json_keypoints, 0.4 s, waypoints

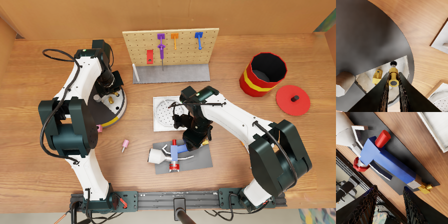R 193 -64 72, -41 13 -90, 67 -63 -39, 43. L 429 251 67, 3 -1 -100, 38 -92 2, 16. Camera 68 26 801, 34 0 -94, -3 -100 -1
{"right": {"points": [241.8, -79.7, 180.3, 171.6, -44.5, 84.1, 214.2, -84.5, 59.3]}, "left": {"points": [425.2, 252.1, 186.5, 435.9, 234.1, 67.0, 422.3, 266.9, 66.2]}}

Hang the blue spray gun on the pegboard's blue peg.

{"right": {"points": [216.4, -70.8, 183.4, 156.2, -52.4, 76.2, 214.3, -74.4, 59.2]}, "left": {"points": [425.2, 252.1, 186.5, 433.0, 241.3, 66.9, 425.3, 259.8, 66.4]}}
